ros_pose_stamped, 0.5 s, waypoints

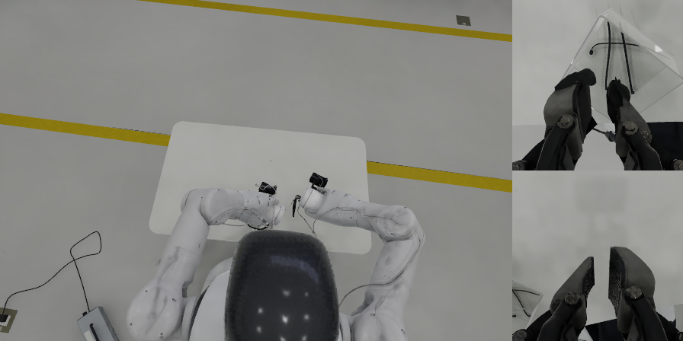R 474 -166 103, 31 -5 -95, -37 -93 -7, 12. L 418 53 70, 22 18 -96, -29 -93 -24, 10. Camera 26 37 1359, 42 3 -91, 10 -99 2
right_pose: {position: {x: 0.4735, y: -0.1656, z: 0.1026}, orientation: {x: -0.969, y: 0.191, z: -0.159, w: 0.004}}
right_gripper: {position: 0.0121}
left_pose: {position: {x: 0.4180, y: 0.0526, z: 0.0699}, orientation: {x: -0.977, y: 0.157, z: -0.097, w: 0.109}}
left_gripper: {position: 0.0104}

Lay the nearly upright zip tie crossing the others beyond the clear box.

right_pose: {position: {x: 0.4733, y: -0.1646, z: 0.1017}, orientation: {x: -0.969, y: 0.190, z: -0.159, w: 0.004}}
right_gripper: {position: 0.0123}
left_pose: {position: {x: 0.4061, y: 0.0359, z: 0.0647}, orientation: {x: -0.999, y: 0.037, z: -0.001, w: 0.004}}
left_gripper: {position: 0.0100}
